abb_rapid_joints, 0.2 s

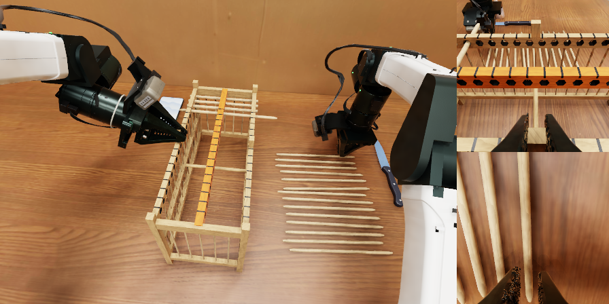R joints -6 146 127 -72 0 -99, 486 -304 28, 0 0 -100, 100 4 0, 14. L joints -3 110 83 -62 66 89, 351 79 187, -3 -91 -41, -100 4 0, 12. Camera 23 -31 523, 66 3 -75, 7 -100 2
T_ROB_R: MoveAbsJ [-5.7,145.6,127.4,-72.1,0.1,-98.7], vmax, fine, tool0;
T_ROB_R: g_MoveTo 14.4;
T_ROB_L: MoveAbsJ [-2.7,110.1,83.0,-61.9,66.1,88.9], vmax, fine, tool0;
T_ROB_L: g_MoveTo 12.0;

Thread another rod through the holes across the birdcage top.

T_ROB_R: MoveAbsJ [-6.9,145.1,126.0,-70.7,1.0,-99.8], vmax, fine, tool0;
T_ROB_R: g_MoveTo 14.1;
T_ROB_L: MoveAbsJ [-2.8,111.4,83.7,-63.2,65.3,89.8], vmax, fine, tool0;
T_ROB_L: g_MoveTo 0.0;
